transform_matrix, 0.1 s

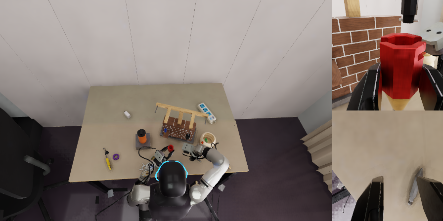R 262 -151 65, 2 15 -99, 91 -42 -4, 36. L 282 -8 147, 70 -71 10, -72 -70 1, 34. Camera -128 33 1189, 56 0 -83, 4 -100 3
right matrix: 0.421 0.907 0.019 0.262 0.896 -0.419 0.147 -0.151 0.141 -0.045 -0.989 0.065; gripper: 0.036
left matrix: -0.065 -0.716 0.696 0.282 0.084 -0.698 -0.711 -0.008 0.994 0.012 0.105 0.147; gripper: 0.034

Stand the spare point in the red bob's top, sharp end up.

right matrix: 0.501 0.865 -0.029 0.273 0.865 -0.501 0.001 -0.168 -0.014 -0.025 -1.000 0.057
left gripper: 0.000
